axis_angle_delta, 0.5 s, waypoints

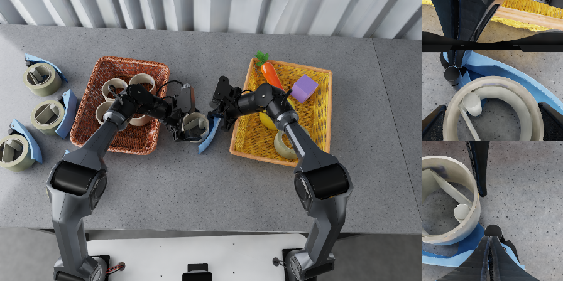R 439 -66 67, 21 58 -79, 95 -33 2, 0. L 404 -2 64, 3 -72 -69, -100 -4 0, 82. Camera -2 -1 868, 40 -5 -92, -4 -100 4

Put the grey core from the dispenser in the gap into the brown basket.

right position: 0.1 0.0 0.3; rotation: 0.71 -0.68 -0.16 0.9
left position: 0.0 0.6 5.3; rotation: -0.01 0.03 1.00 7.5; gripper: 7.2
